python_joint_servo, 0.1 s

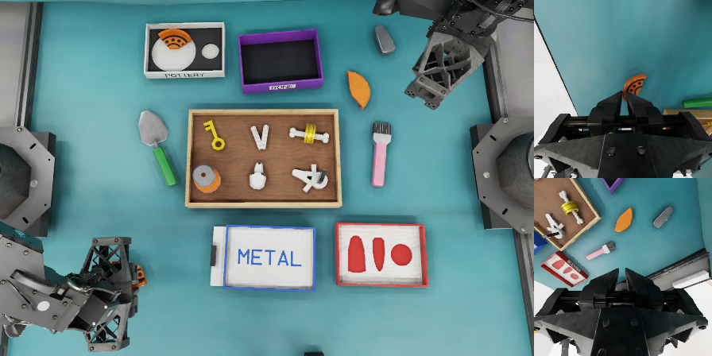R joints -30 -16 37 0 69 5, 124 -248 153, 0 0 -100, 82 -57 0, 12. L joints -36 4 38 -1 49 143, -175 219 46, 0 1 -100, 100 3 0, 4. Camera -128 -3 673, 20 0 -98, -2 -100 0
right.servo_j([-0.531, -0.286, 0.647, -0.001, 1.206, 0.095])
right.gripper.move(0.012)
left.servo_j([-0.621, 0.071, 0.656, -0.012, 0.854, 2.501])
left.gripper.move(0.004)

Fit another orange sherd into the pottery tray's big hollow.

right.gripper.move(0.011)
left.servo_j([-0.580, 0.024, 0.679, -0.013, 0.867, 2.351])
left.gripper.move(0.000)
